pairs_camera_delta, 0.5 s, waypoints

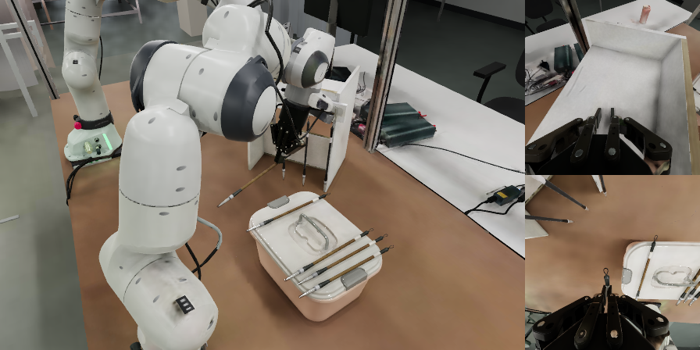R 49 -47 1055, -26 86 44, 59 50 -63, 7. L 95 -319 1288, 52 71 47, -12 61 -79, 23. Camera 878, -1 -79 -62

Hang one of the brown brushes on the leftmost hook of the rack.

R: position x=-96 y=-84 z=+81 rotation rx=+24.6 ry=+8.2 rz=-25.3 grip=-7 | L: position x=+1 y=+21 z=+21 rotation rx=+0.4 ry=-0.6 rz=+1.0 grip=+1
